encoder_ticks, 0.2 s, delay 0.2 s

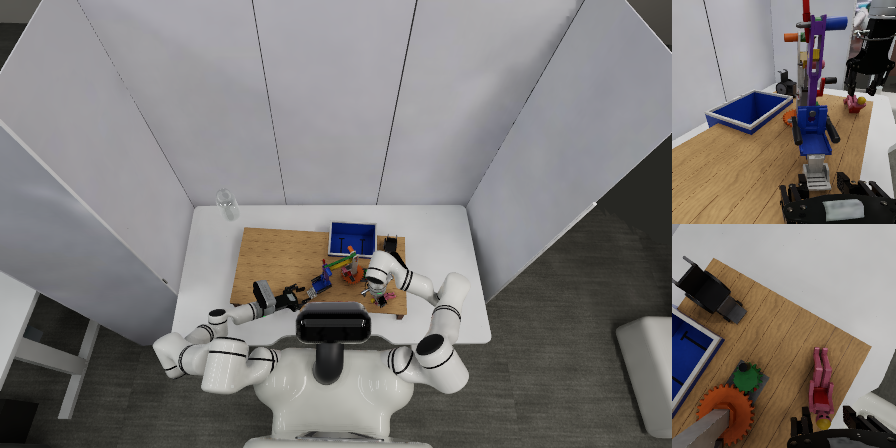R joints 48 97 -128 -99 50 100 131, 289 -160 162, 8 -10 -99, -87 -49 -3, 42. L joints -9 -90 138 66 -156 -36 -228, 310 100 129, 42 -79 -45, -88 -47 0, 41. Camera -162 13 1510, 48 -2 -87, -1 -100 2
2589,3156,595,924,2612,3191,3535,42,1942,1020,3615,2799,273,1636,-545,41

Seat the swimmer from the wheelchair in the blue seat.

2607,3178,609,966,2617,3209,3571,43,1942,1020,3615,2799,273,1636,-545,41
